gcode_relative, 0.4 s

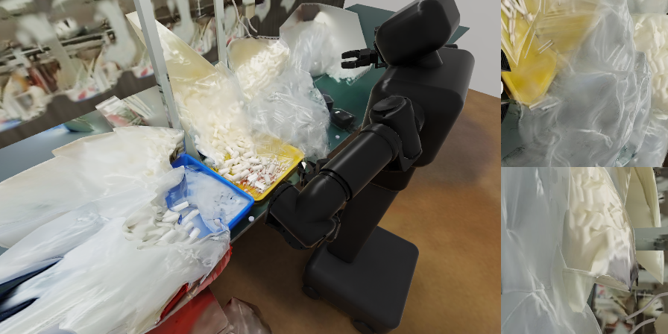R 370 -449 219, 90 34 -27, 35 -94 0, 94. L 231 112 43, 69 -68 -23, -70 -71 -1, 26. Camera -10 805 765, 41 -56 -72, -81 -59 0

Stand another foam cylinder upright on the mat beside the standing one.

T2 G91 G1 X24.4 Y29.6 Z11.9 A11.0 B11.8 C-8.1 S27.3
